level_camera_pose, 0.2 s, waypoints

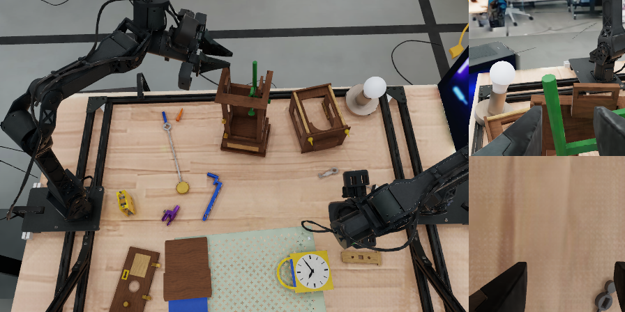R 253 924 271, -15 92 37, -8 -38 92, 41. L -44 669 541, 96 20 -17, -17 -1 -99, 25. Camera 1009, -3 91 41, 100 4 0
R563731318485592537492462592041 L489667385596520483483499401025

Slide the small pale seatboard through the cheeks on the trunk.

R569734307491597522498478597042 L489667385596520483483500401025
